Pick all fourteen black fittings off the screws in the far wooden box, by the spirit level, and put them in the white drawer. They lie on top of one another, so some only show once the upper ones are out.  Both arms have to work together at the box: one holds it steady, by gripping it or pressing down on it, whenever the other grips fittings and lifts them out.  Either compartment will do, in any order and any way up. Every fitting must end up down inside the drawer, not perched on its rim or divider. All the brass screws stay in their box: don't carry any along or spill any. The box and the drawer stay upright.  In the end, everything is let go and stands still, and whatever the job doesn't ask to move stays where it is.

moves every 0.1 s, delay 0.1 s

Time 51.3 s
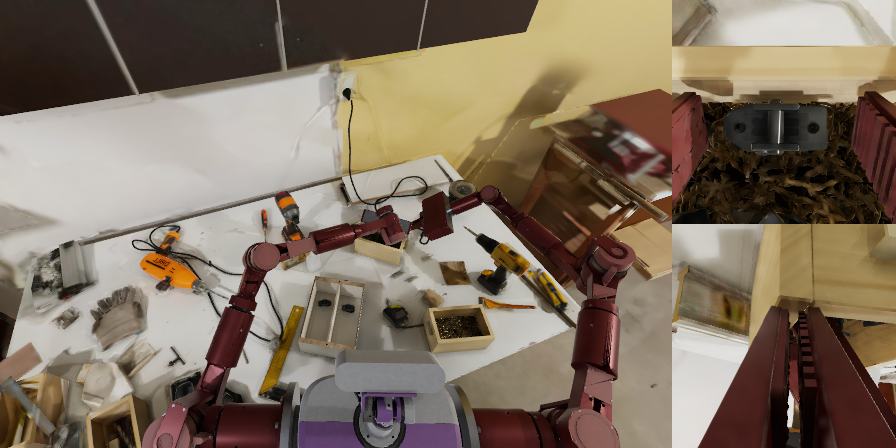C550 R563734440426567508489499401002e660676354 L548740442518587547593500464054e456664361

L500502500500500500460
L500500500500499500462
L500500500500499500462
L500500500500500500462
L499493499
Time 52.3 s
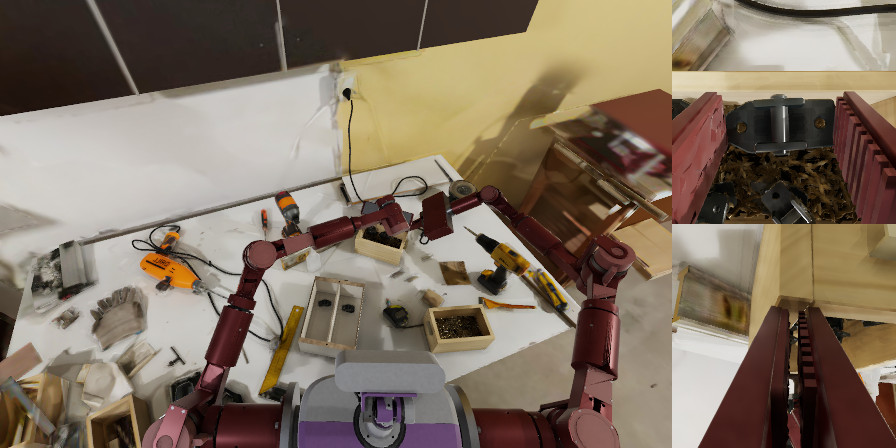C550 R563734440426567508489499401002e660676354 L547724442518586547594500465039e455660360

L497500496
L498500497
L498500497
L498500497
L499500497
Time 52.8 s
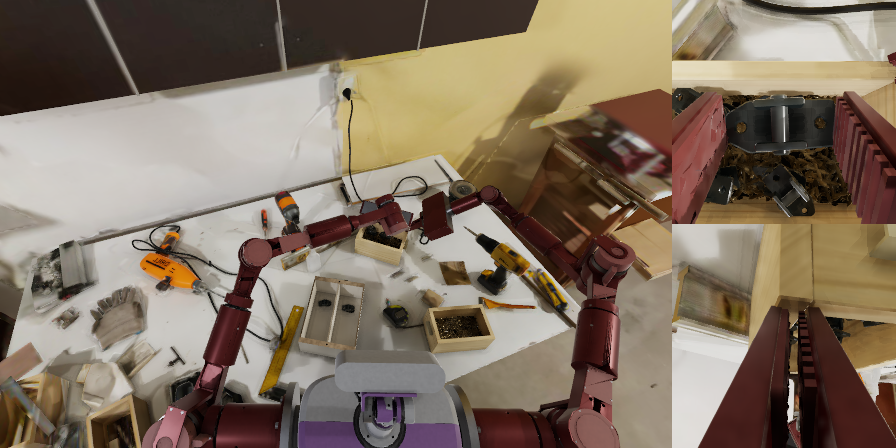C550 R563734440426567508489499401002e660676354 L546726439517587546594500465039e453658360

L499500498
L499500498
L499500498e495503502
L499500498e495503503
L498500498
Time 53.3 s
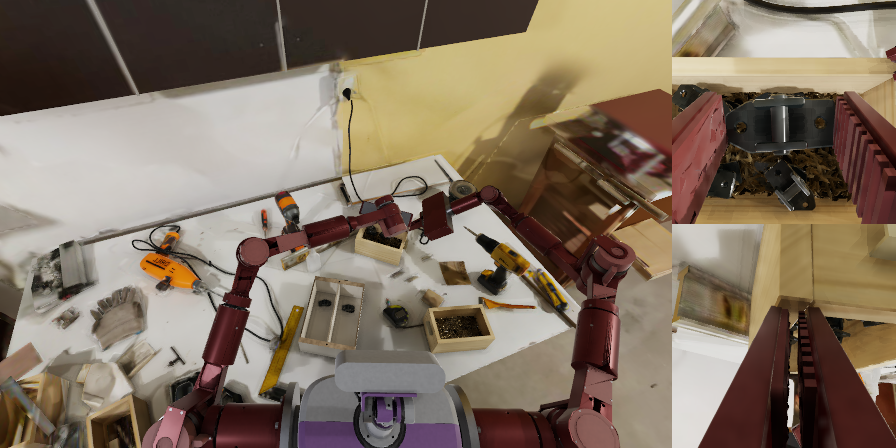C550 R563734440426567508489499401002e660676354 L545725438517586547594500465039e452657360

L498500498
L499500498
L499500498
L499500498
L499500498
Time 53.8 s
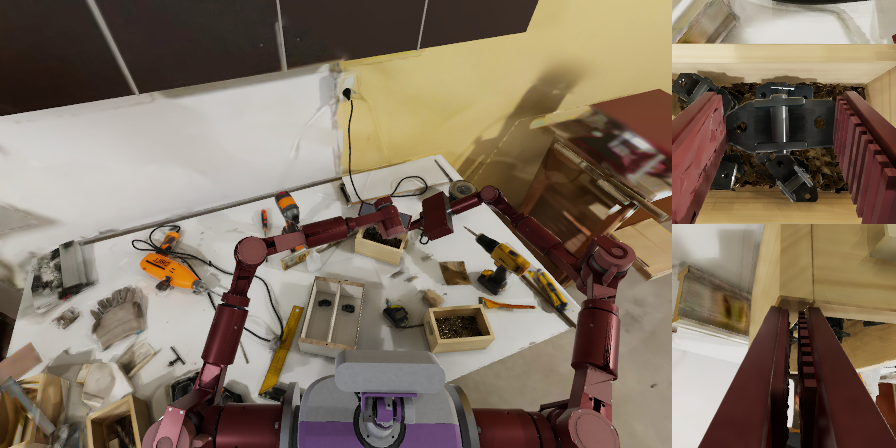C550 R563734440426567508489499401002e660676354 L544726437517587547594500465039e450657361

L499500498
hold
hold
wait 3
L498500497e496498500
L493500490498500500490e490492499
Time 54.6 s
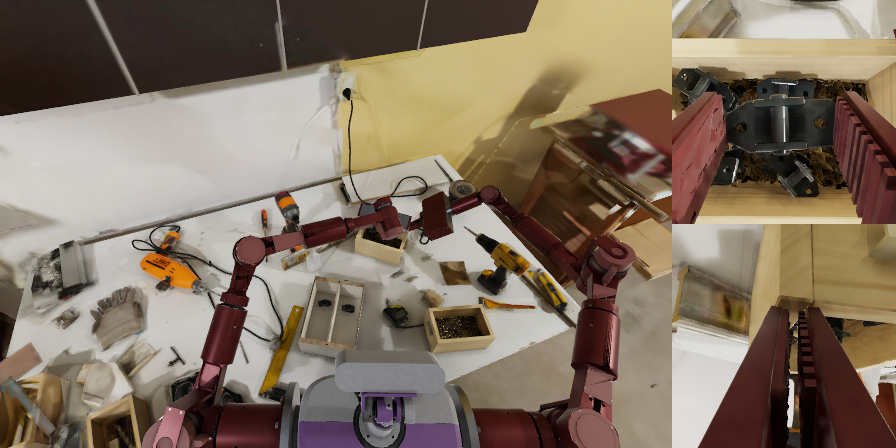C550 R563734440426567508489499401002e660676354 L544726436517587547594500465039e449656360

L485500480496499500490e483485497
L477500469494498500490e475478495
L469501460493498501490e468473492
L462502452491497501490e464470489
L456503444490496502490e460469485
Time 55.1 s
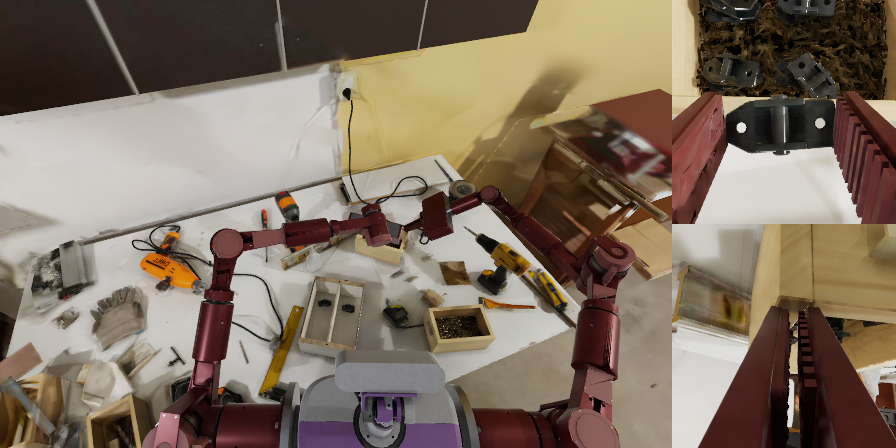C550 R563734440426567508489499401002e660676354 L533727421516591538595497468039e437647358

L451504439490496503490e459469481
L448505434489496503490e457470478
L447506432489495503490e458473476
L449506435490494503490e461477476
L453506440491495503490e466481477
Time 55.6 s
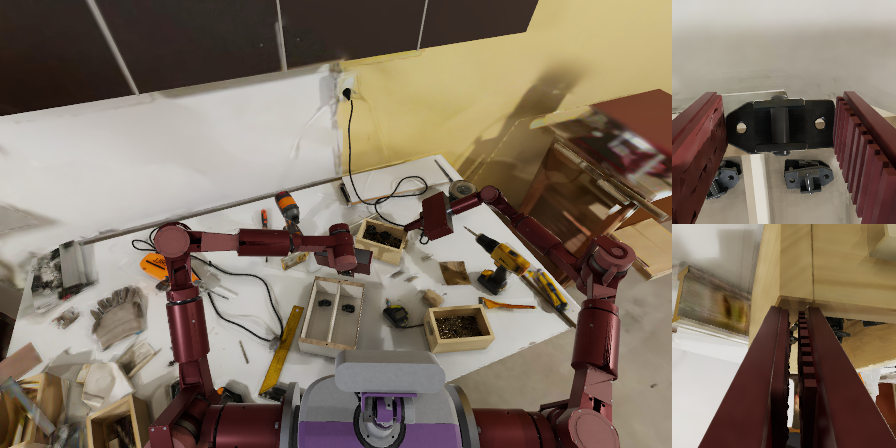C550 R563734440426567508489499401002e660676354 L506730388508598520597497476039e416632349

L460506448493496503490e472486480
L470505461495497502490e479490484
L482503477497498501490e488495491
L494500492e496498497
hold
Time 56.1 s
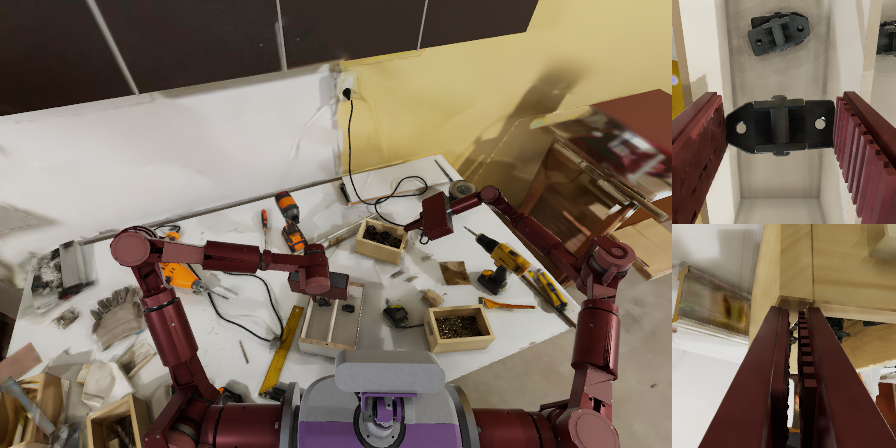C550 R563734440426567508489499401002e660676354 L489733368502599511598500482039e405627342

hold
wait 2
L500521502e506505507
L500561503e517516521
L499569497e519519524
L498536495e511511513
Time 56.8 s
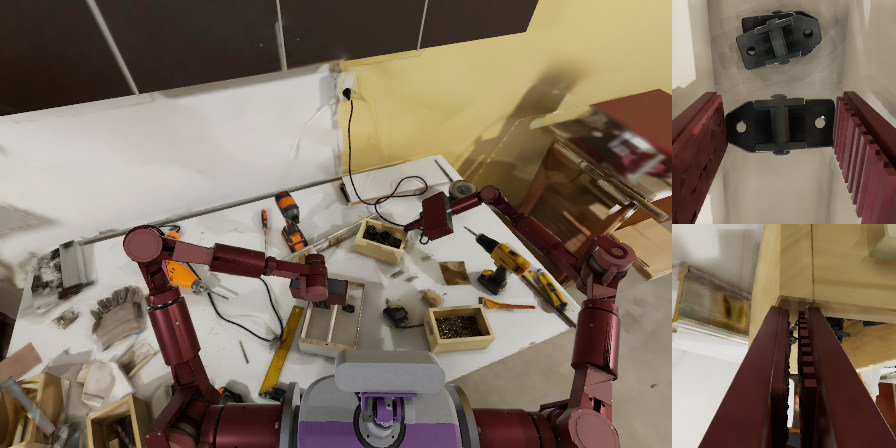C550 R563734440426567508489499401002e660676354 L489747369503599511599499483039e407629345

L500508498
hold
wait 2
L499499500500500500514
L499499500500500500509
L500478500500500500506
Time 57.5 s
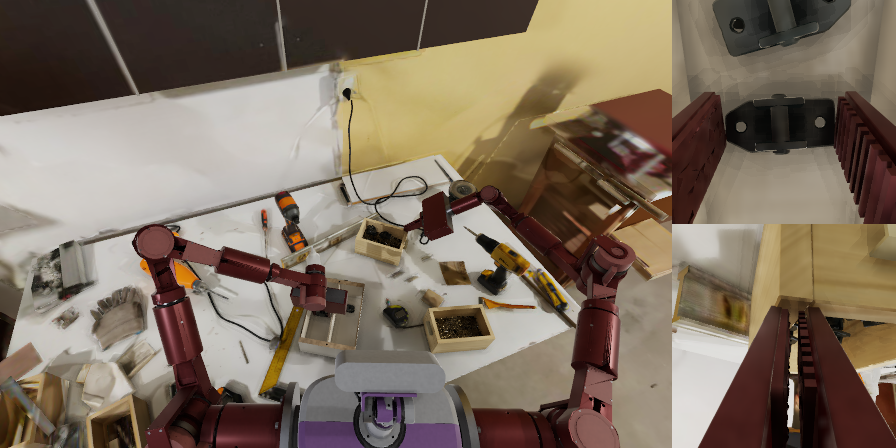C550 R563734440426567508489499401002e660676354 L488753367502599510598500483044e409631347

L501457500
L501448501
L500448501
L501470501e492497494
L501492501e497502501
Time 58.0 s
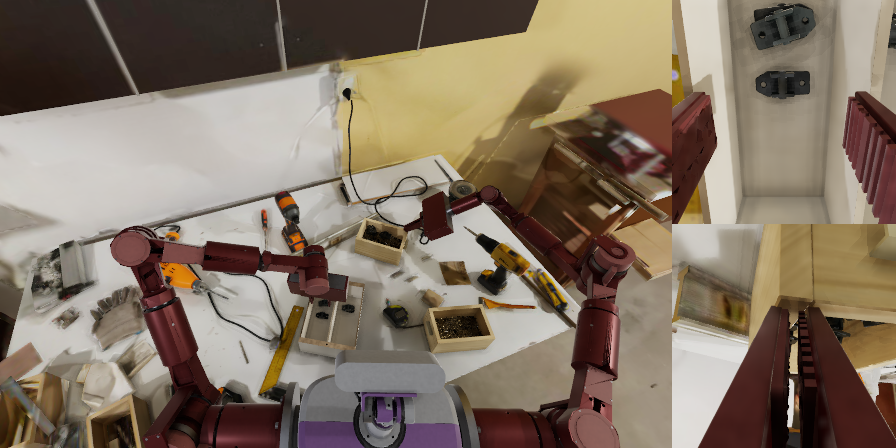C550 R563734440426567508489499401002e660676354 L489731368503599511598499482047e404626342

hold
hold
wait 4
L503499504e503500501
L511498515502501499500e509503506
L522498531504502498500e515507512
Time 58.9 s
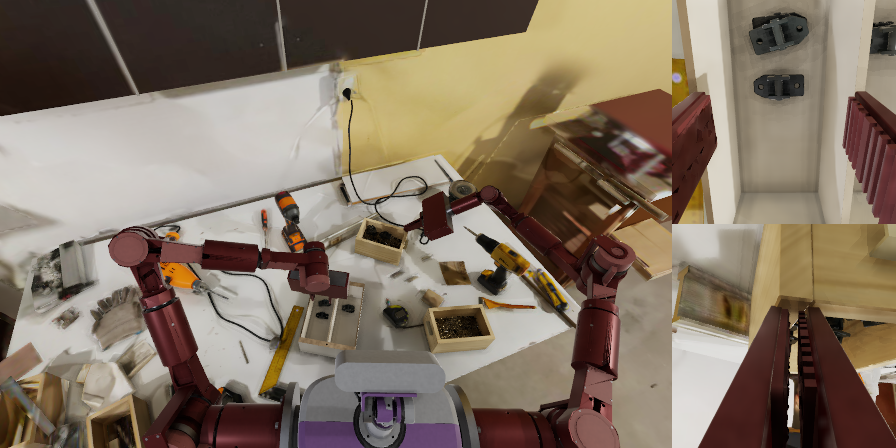C550 R563734440426567508489499401002e660676354 L490731369503599511598499482047e405627343

L532498545505503497500e524511517
L539499556506504496500e530515521
L543500565507504496500e535519523
L545501569509504497500e539523524
L546501571510504497500e541527523
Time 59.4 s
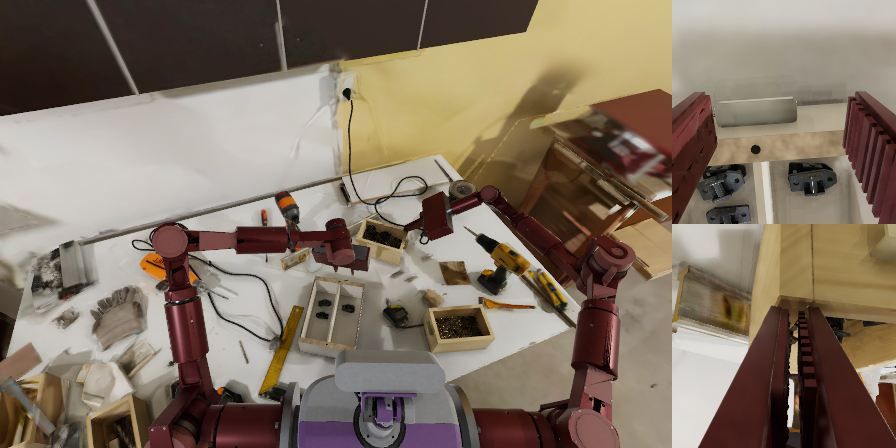C550 R563734440426567508489499401002e660676354 L512729400511597524597495475047e421636352

L544503569510504498500e542530521
L541504566510504498500e542531517
L538505560510504499500e540531514
L533504553509503500500e538530511
L528504543508502500500e533528507
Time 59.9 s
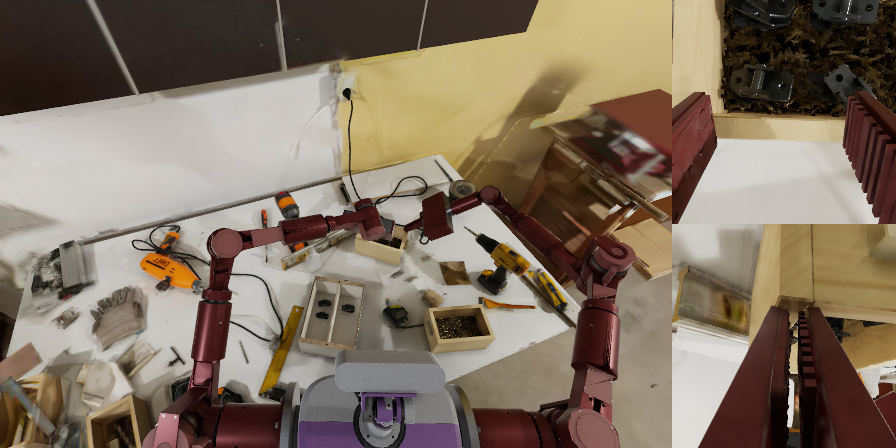C550 R563734440426567508489499401002e660676354 L532730431516591539595497468047e440649359

L522504534507502500500e526523505
L515503524505502500500e519517503
L509502513503501500500e511510501
L503501505e504504500
hold
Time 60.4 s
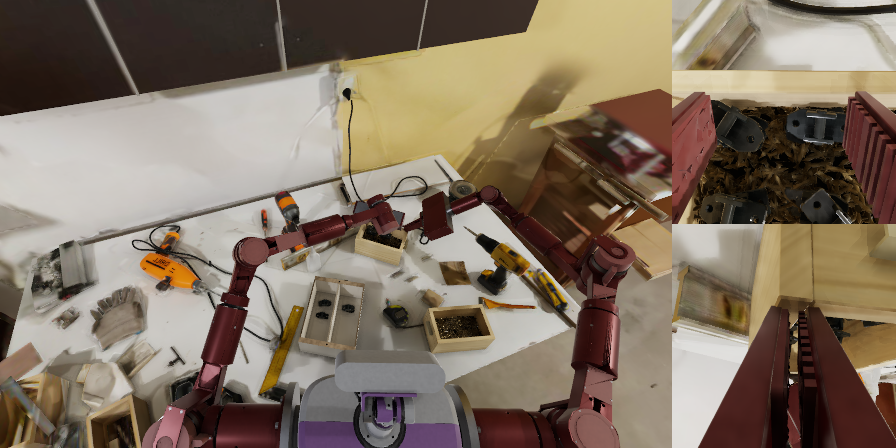C550 R563734440426567508489499401002e660676354 L541731444518587547594500465047e451658361

hold
hold
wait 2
L505503499501500500462
L510506498503500499462
L512507497503500499484
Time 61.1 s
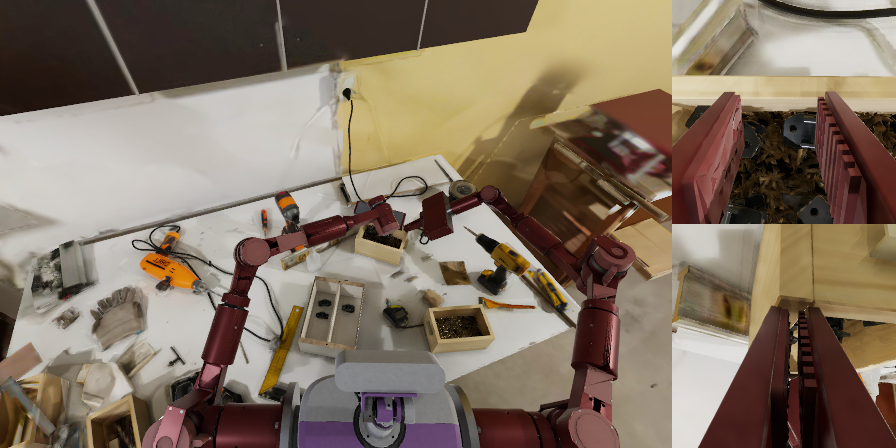C550 R563734440426567508489499401002e660676354 L543732445518585549594500466008e452658361

L512507497503500499500
L508505498
L502508499503501499500
L500512499504500499500
L500514499504500499500
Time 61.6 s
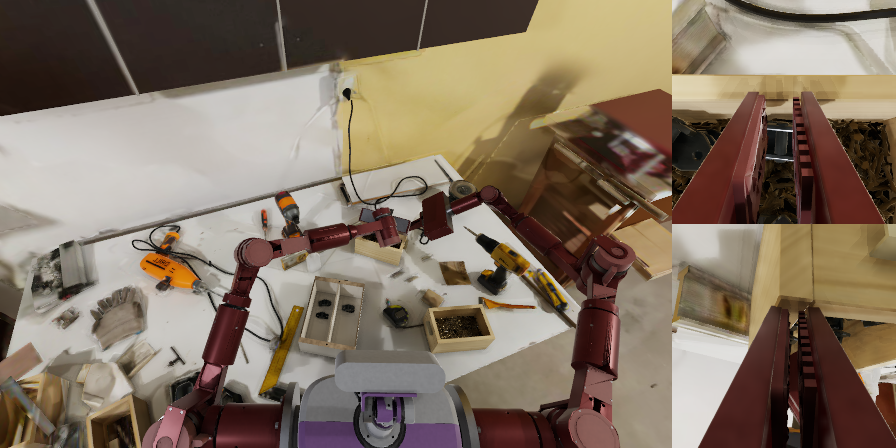C550 R563734440426567508489499401002e660676354 L547736443520583553594500465009e453659361

L500510500e494506504
L499506500e495509504
L500507500
L500507500
L500507500
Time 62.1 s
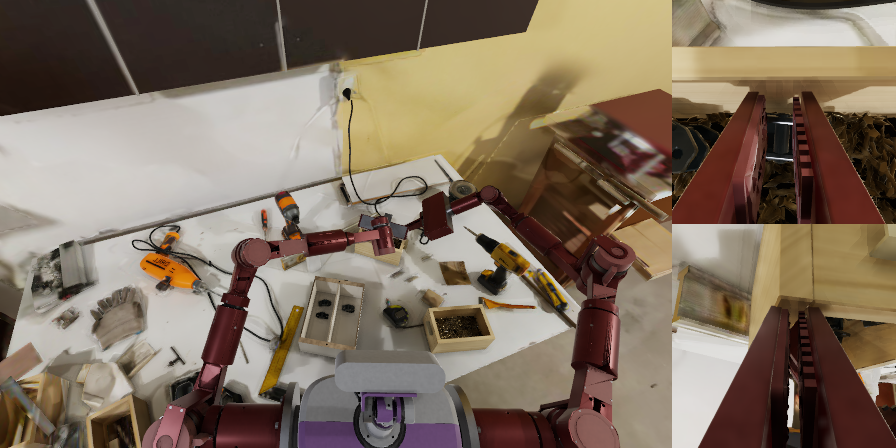C550 R563734440426567508489499401002e660676354 L547740443521581555594500465009e451660362

L501504499
L503501498
L503500498
L503500498
L504500499e500507502
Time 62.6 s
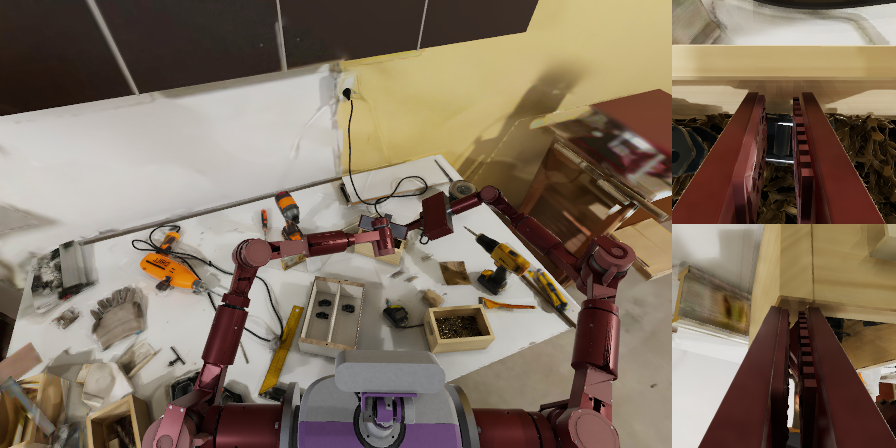C550 R563734440426567508489499401002e660676354 L547741443520581556594501465009e451661362

L504500499e500508502
L503497498
L502491499
L501487500501500500540
L500484500502500499540
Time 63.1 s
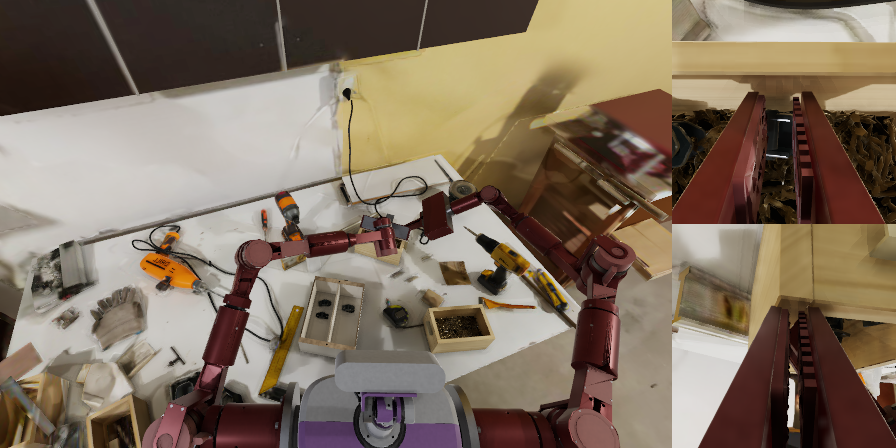C550 R563734441426567508488499401002e660676354 L548739442521581555594500465020e451662362

L500483500501500499523
L500484500500500500505
L500490500
L500497500
Le498504502
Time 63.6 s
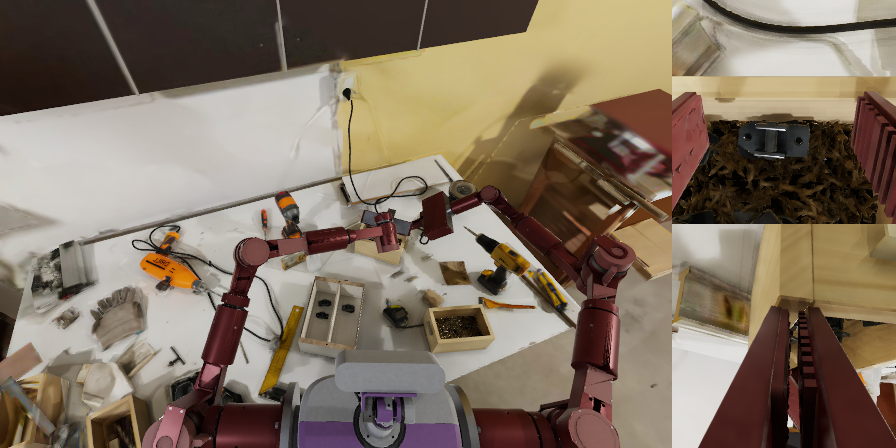C550 R563734441426567508488499401002e660676354 L549733442521580556594500465053e451659361

hold
hold
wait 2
L500501500
L499501500
L498502501
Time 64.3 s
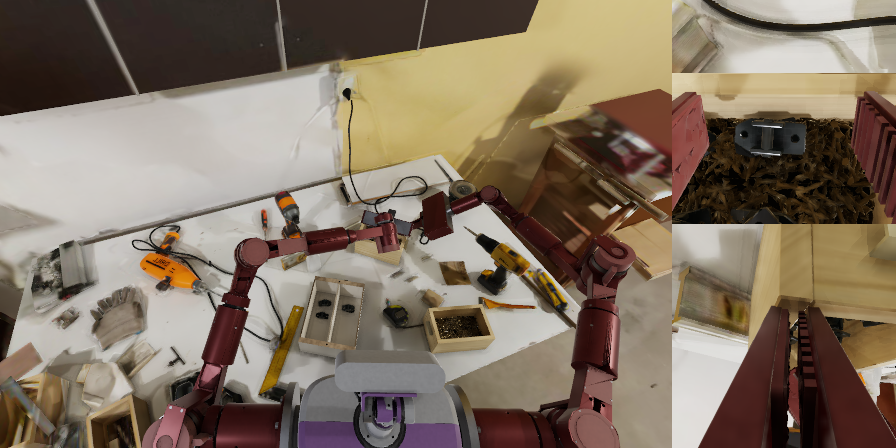C550 R563734441426567508488499401002e660676354 L549733442521580556594500465053e451660362

L499502501
L499502501499500500500
L499502501
L498502501
L498502500
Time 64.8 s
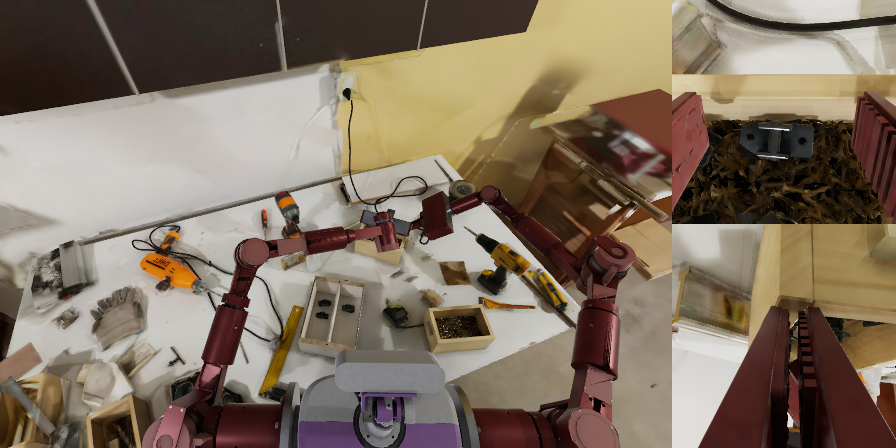C550 R563734441426567508488499401002e660676354 L548734443521580556594500465053e450661362

L499502500499500501500
L500502500e501507502
L500502501e499507503
L500503500
L500503500
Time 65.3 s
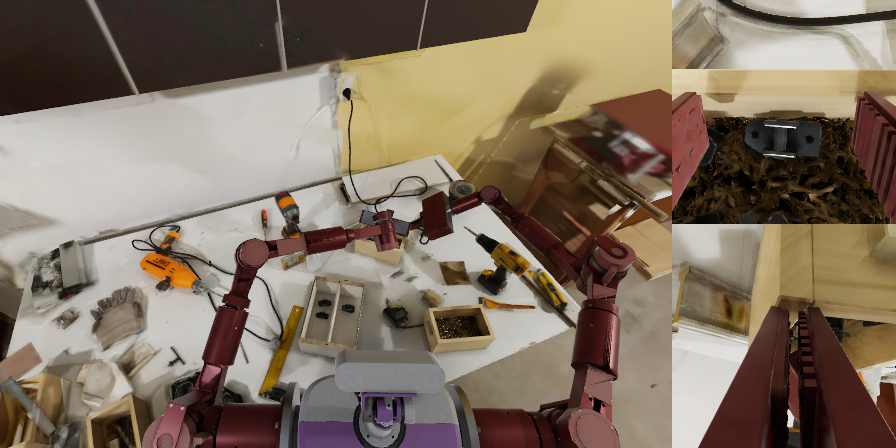C550 R563734441426567508488499401002e660676354 L547735443520581555594500465053e450663363

L500502500
L500502500
L500502500
L500503500
L500503500
L500502500499499500500
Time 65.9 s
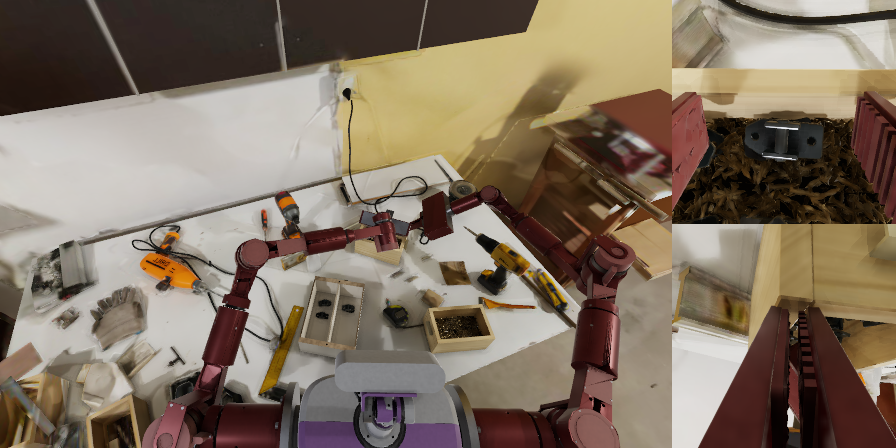C550 R563734441426567508488499401002e660676354 L547736443520581555594500465053e450663363

L500502500
L500503500
L500503500e498506502
L500502500e498507502
L500503500
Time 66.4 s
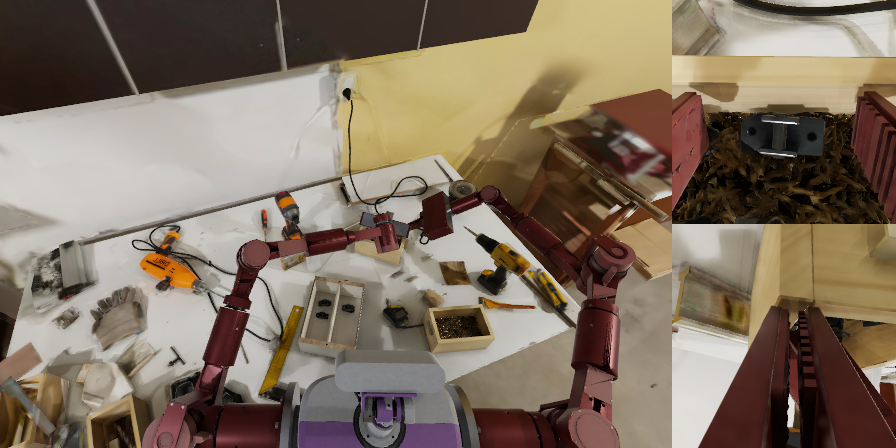C550 R563734441426567508488499401002e660676354 L547738443520582554594500465053e450665363

L500503500
hold
L500501500
L500502500
L500503500
L500502500
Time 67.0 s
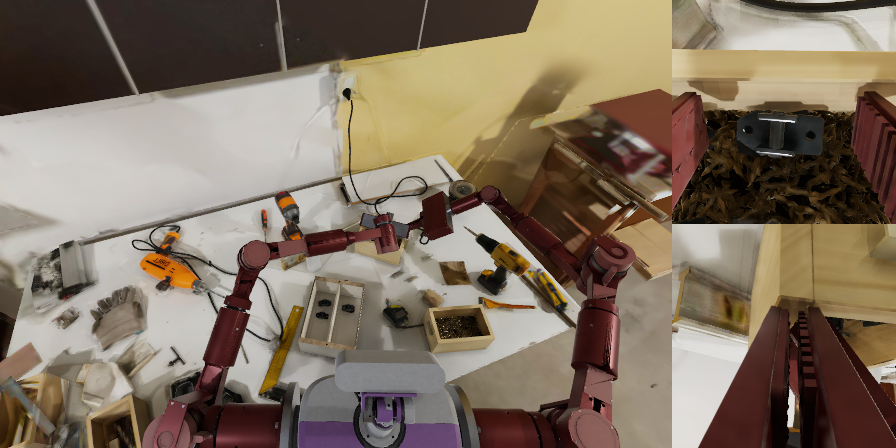C550 R563734441426567508488499401002e660676354 L548739443520582554594500465053e450666364

L500502501
L500502501
L500502500
L500502500
L499502501
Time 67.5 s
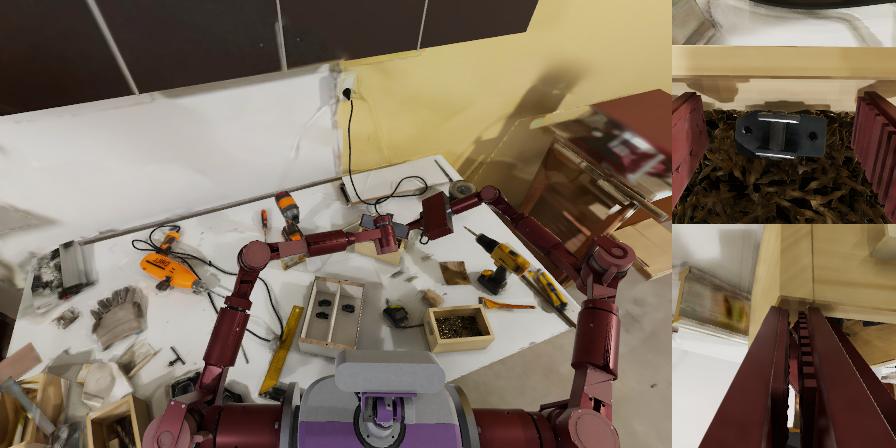C550 R563734441426567508488499401002e660676354 L548740443520582554594500465053e450667364

L499502501
L500502500
L500502500e499507502
L500502500e499507502
L500503499
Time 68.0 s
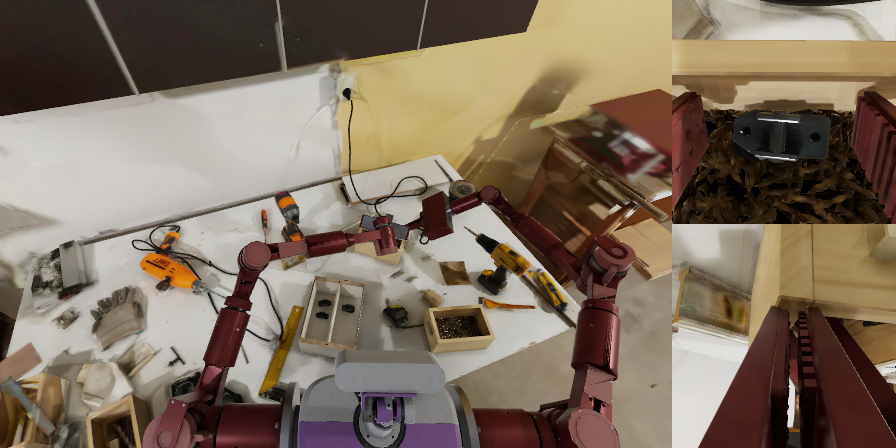C550 R563734441426567508488499401002e660676354 L548741443520582554594500465053e450668364

L500503500
L500503500
L500502500
L500502500
L500502500
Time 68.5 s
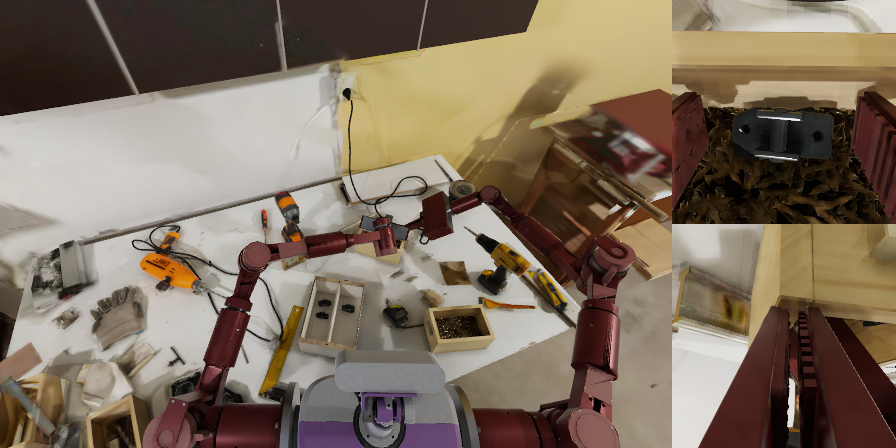C550 R563734441426567508488499401002e660676354 L547742443520582554594500465053e450669365

L500502500
L500503500
L500503500
L500502500
L500502500
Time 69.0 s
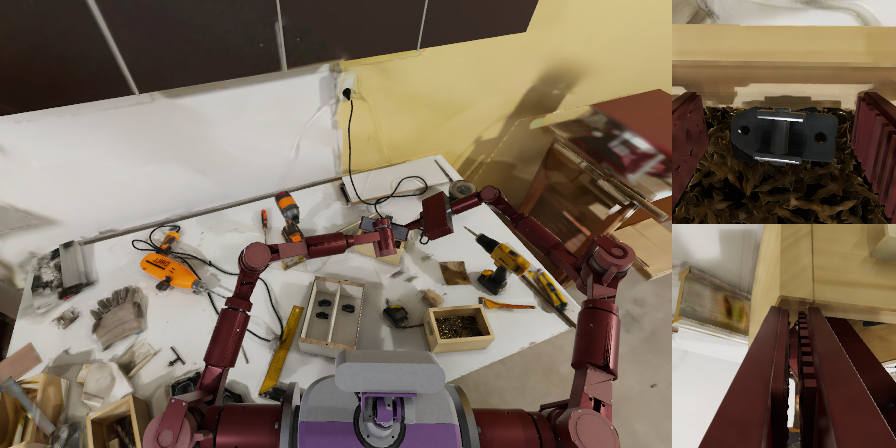C550 R563734441426567508488499401002e660676354 L547743443520581554594500466053e450670365

L500502500
hold
L500502500
L500502500e499506502
L500503500e499507502
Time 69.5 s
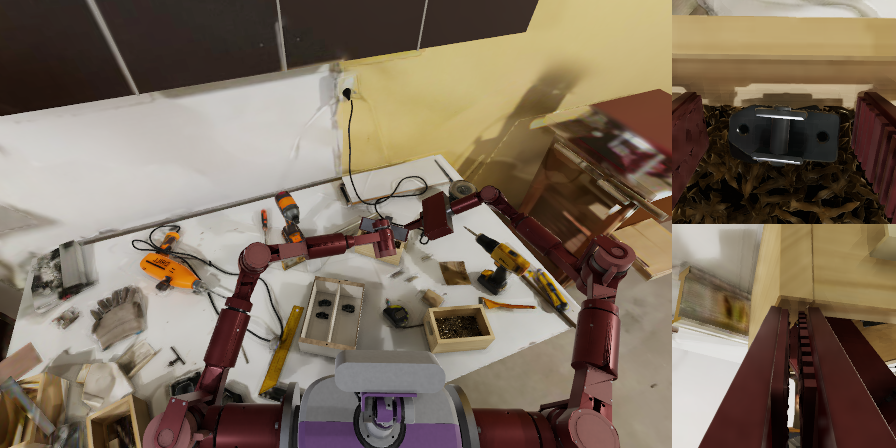C550 R563734441426567508488499401002e660676354 L547745443520581555594500465053e450670365

L500503500
L500502500
L501502500
L501503500
L500503500
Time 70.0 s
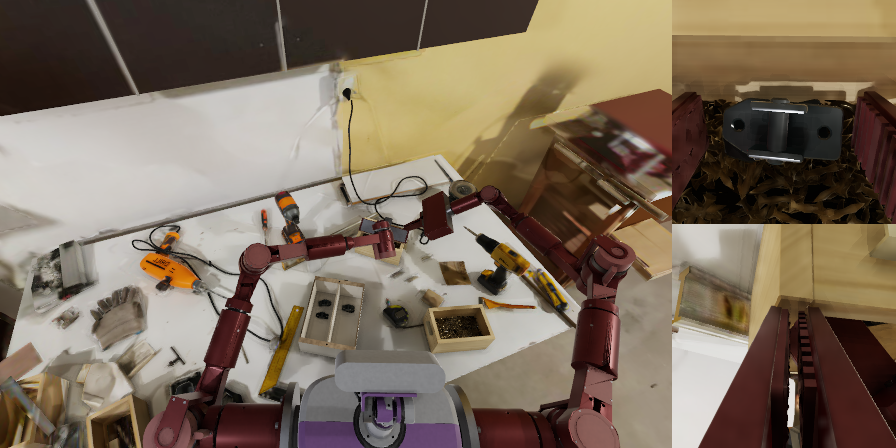C550 R563734441426567508488499401002e660676354 L547746443520582554594500465053e450672365

L500502500
hold
hold
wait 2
L500500500499500500460
L499500500499500500460
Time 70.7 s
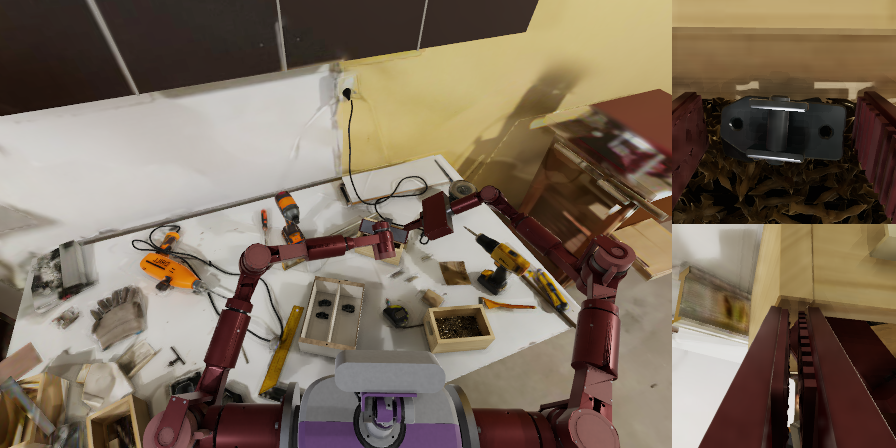C550 R563734441426567508488499401002e660676354 L547746443520582554594500465040e450672365

L500500499500500500461
L500500500500500500461
L500500500500500500461
L500493499
L500486499
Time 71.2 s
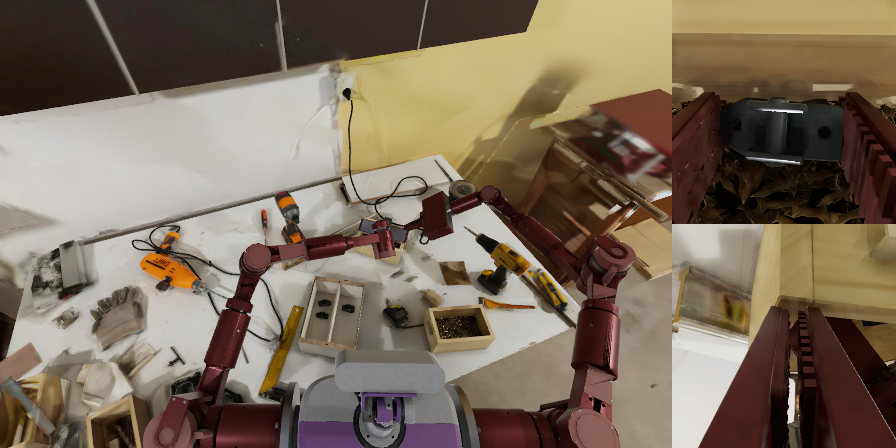C550 R563734441426567508488499401002e660676354 L547746443520582554594500466040e449672365

L498467499
L496450498
L494454488
L490467479
L493483486
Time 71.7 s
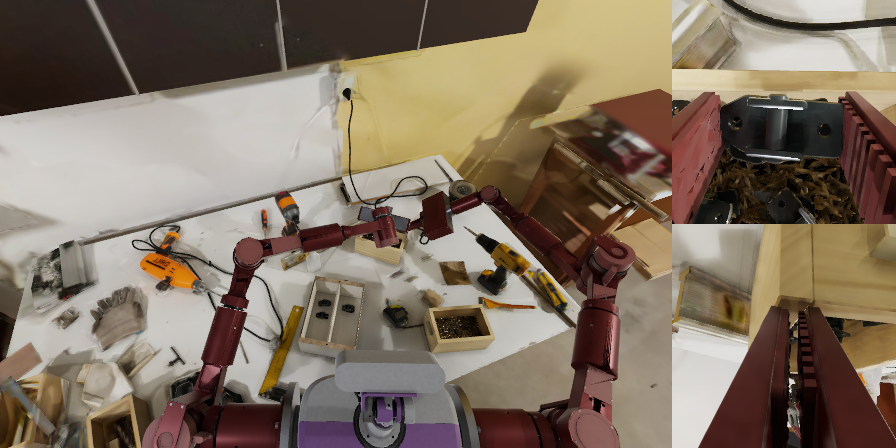C550 R563734441426567508488499401002e660676354 L544727438520582554594500465040e446663364

L498494497
hold
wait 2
L500499494e498496499
L502496478497501499490e495484495
L502495458494502499490e491470490
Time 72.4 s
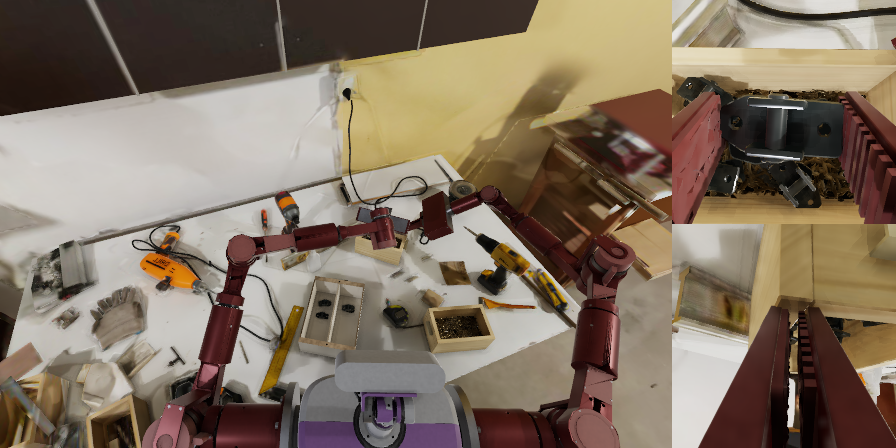C550 R563734441426567508488499401002e660676354 L544725435520582553594500465040e443658362

L496494440492502500490e487458483
L486498426490501501490e484449476
L474502418488498502490e482445469
L461507414487495504490e482446464
L451511416488493506490e482450460
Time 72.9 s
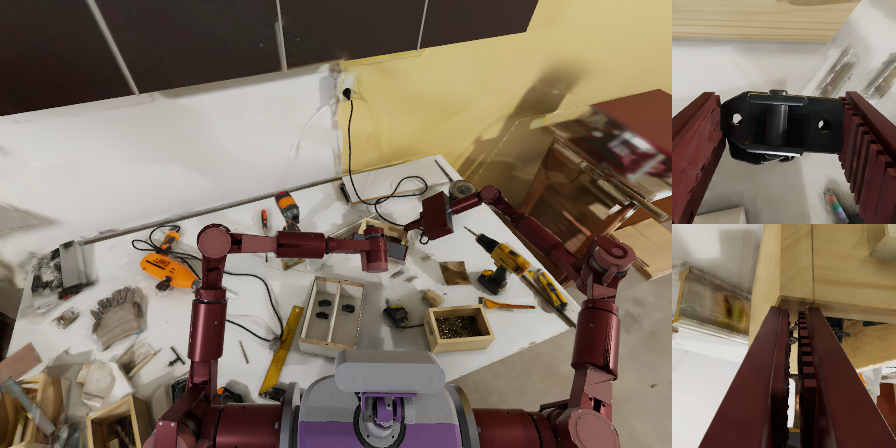C550 R563734441426567508488499401002e660676354 L536726398518591536594494466040e436636352

L447513424489491506490e484456460
L449512435490491506490e486464463
L458509451493492505490e489474470
L474504471496494503490e493485481
L490501490e497494492
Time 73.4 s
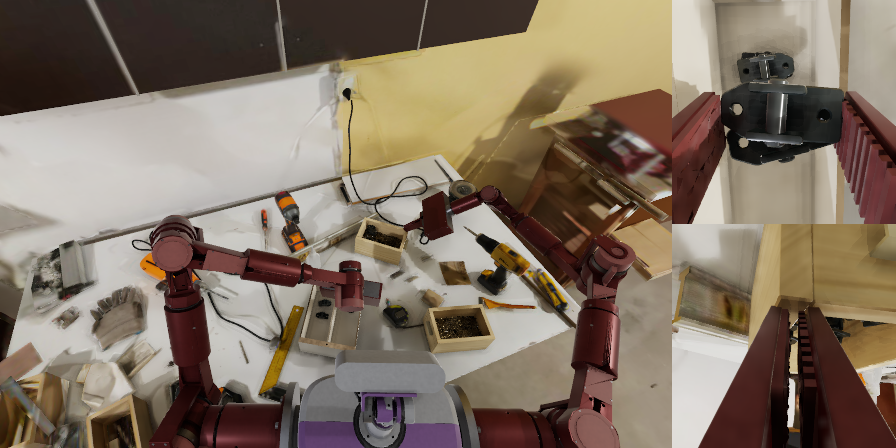C550 R563734441426567508488499401002e660676354 L511732365504598521598500481040e428617335

L498500498
hold
hold
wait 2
L501513502e506502503
L501541503e520507509
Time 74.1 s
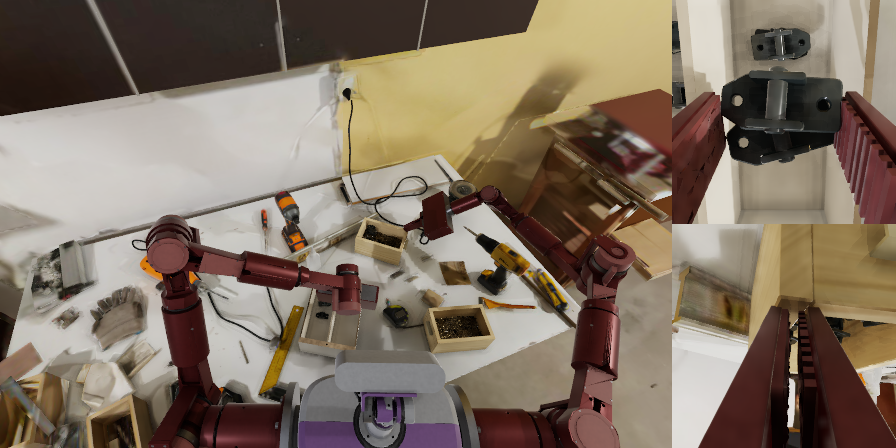C550 R563734441426567508488499401002e660676354 L510734364504598521599499483040e429617334

L500561501e531512512
L498552497e527511510
L498523497e512505505
L499505499
hold
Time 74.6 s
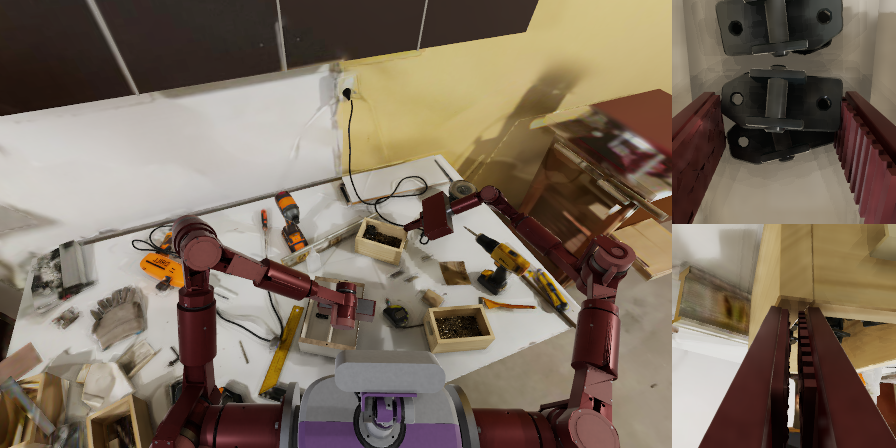C550 R563734441426567508488499401002e660676354 L509753363503598520598500482040e438620337

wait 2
L500499500500500500514
L500499500500500500508
L500478500500500500505
L500457500
L501448501
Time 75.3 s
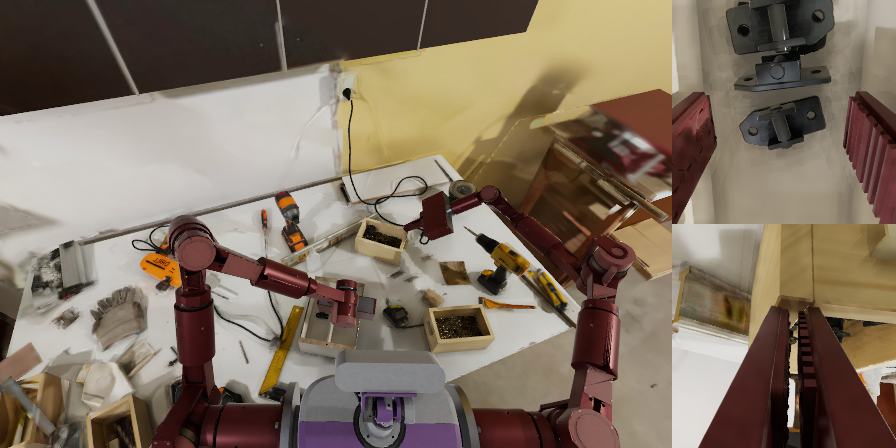C550 R563734441426567508488499401002e660676354 L509744363503598520598501482047e434618336

L501448500
L501469500
L500491500
hold
hold
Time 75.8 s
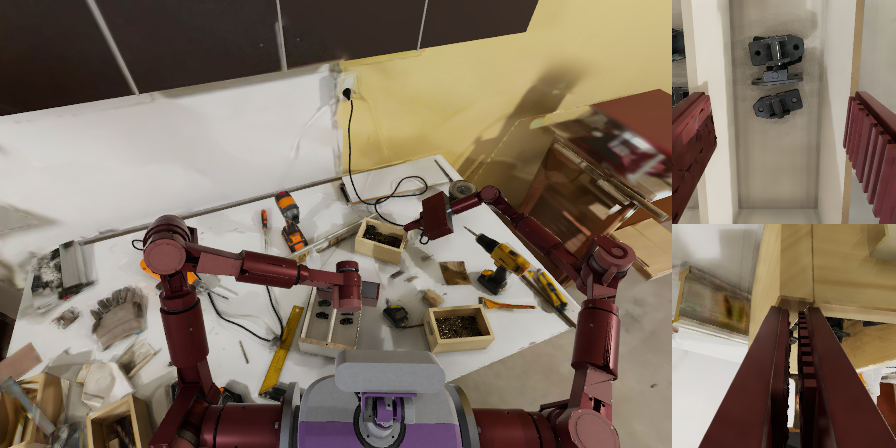C550 R563734441426567508488499401002e660676354 L510730364504598521598499483047e427616333

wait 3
L505499506501501499500e502502502
L516497521502502497500e504508510
L528494541504504496500e508517520
L537492560506506494500e511525529
L540493575507507494500e513532533
L537495586509506494500e515539536
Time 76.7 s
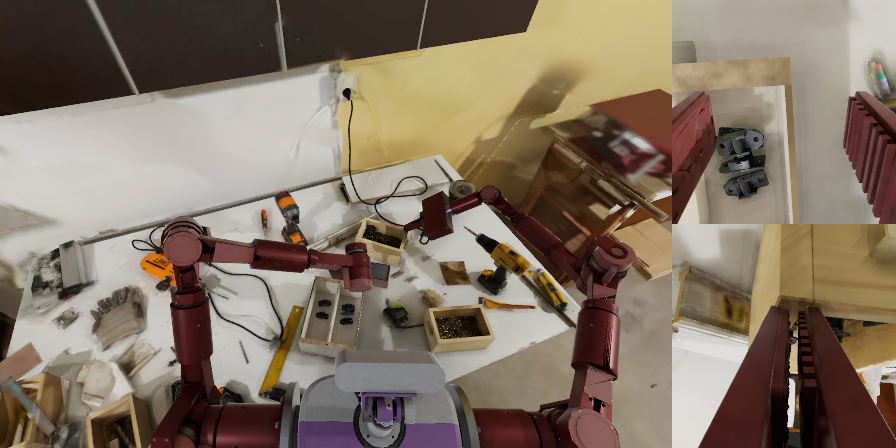C550 R563734441426567508488499401002e660676354 L525727388514595528596493473047e431626343

L529499592510505496500e516544535
L519503593511504498500e516546533
L509508588510503499500e515546528
L501511578509502501500e514544523
L494513565508500502500e513539518
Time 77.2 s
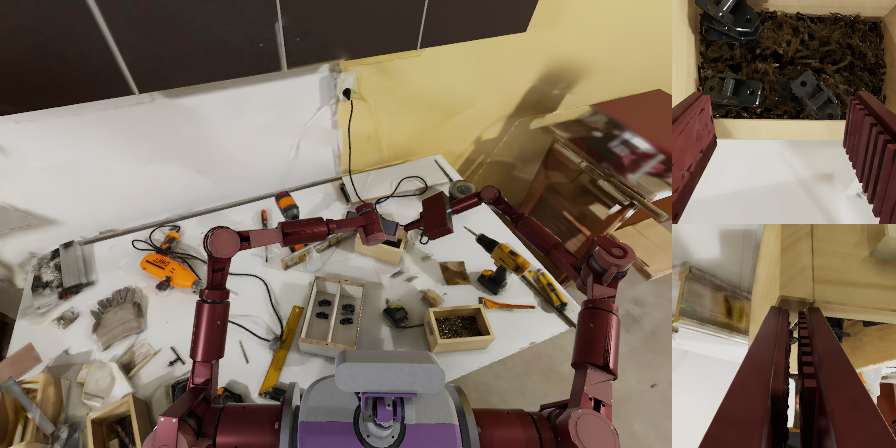C550 R563734441426567508488499401002e660676354 L535727431521588543594495465047e439645357

L492513548506500502500e509530512
L494508527503500502500e506518507
L498504510e503507502
L500501501
hold
